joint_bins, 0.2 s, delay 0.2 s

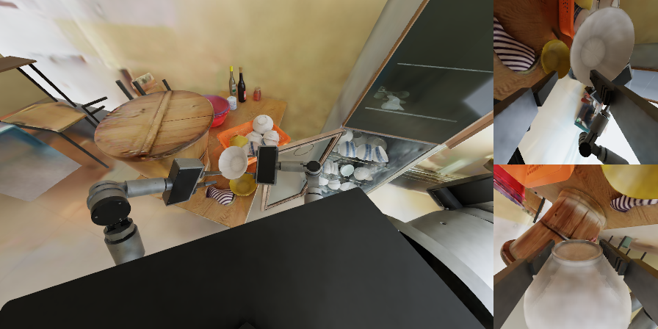R joints 104 -112 -63 -98 45 88 70, 516 -87 196, 53 79 -30, -79 34 -51, 64. L joints -99 -110 131 -132 -14 104 -70, 452 21 233, 28 -74 -61, 22 -57 79, 44. Torso joints 610. Base. Head -16 54. Camera 142 -18 701, 57 -16 -80, -29 -96 -1

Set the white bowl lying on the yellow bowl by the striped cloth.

128 128 128 128 128 128 128 63 128 128 128 128 128 128 128 125 128 128 128 128 128 128
